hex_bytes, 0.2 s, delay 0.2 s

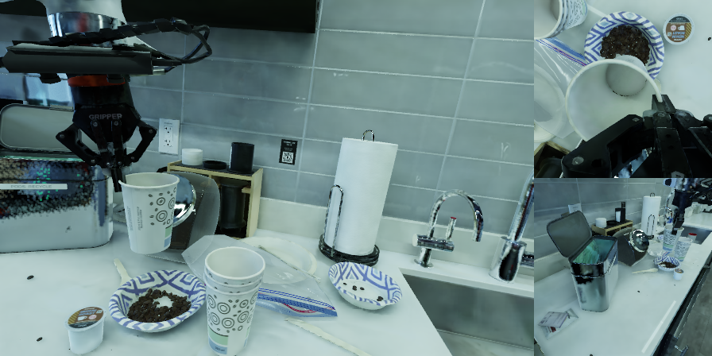R -212 113 388, 15 99 6, -94 16 -31, 2. Camera 341, 2 20 98, 99 -11 0

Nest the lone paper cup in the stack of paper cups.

87B7437A37FF803809FFF
